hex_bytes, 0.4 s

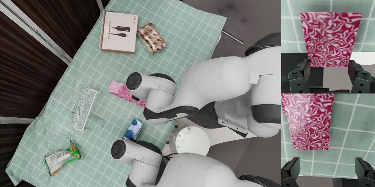R 98 1077 106, 38 91 -15, 39 -1 92, 74. L 53 1087 -168, 41 88 -25, 51 0 86, 52. Camera 1126, 0 99 14, 100 0 0

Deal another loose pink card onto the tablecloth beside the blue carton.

82C7A787680B7FF7F822883579585E7FF80380D803
